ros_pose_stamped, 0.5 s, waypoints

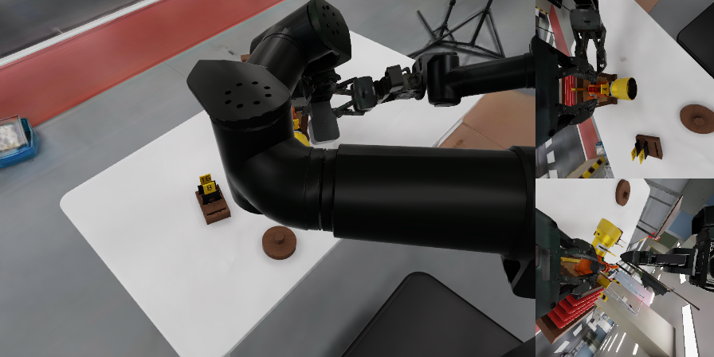R 536 -62 163, 59 79 -14, 70 -43 57, 28. L 517 17 200, 42 -25 -87, 52 85 0, 42. Camera 73 535 789, 45 -44 -77, -70 -71 0
right_pose: {position: {x: 0.5355, y: -0.0615, z: 0.1629}, orientation: {x: -0.540, y: -0.526, z: -0.649, w: 0.102}}
right_gripper: {position: 0.0277}
left_pose: {position: {x: 0.5165, y: 0.0171, z: 0.1996}, orientation: {x: 0.264, y: 0.931, z: -0.066, w: 0.243}}
left_gripper: {position: 0.0423}

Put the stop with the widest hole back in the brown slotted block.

right_pose: {position: {x: 0.5355, y: -0.0615, z: 0.1629}, orientation: {x: -0.539, y: -0.527, z: -0.649, w: 0.102}}
right_gripper: {position: 0.0000}
left_pose: {position: {x: 0.5215, y: 0.0124, z: 0.1680}, orientation: {x: 0.266, y: 0.930, z: -0.075, w: 0.243}}
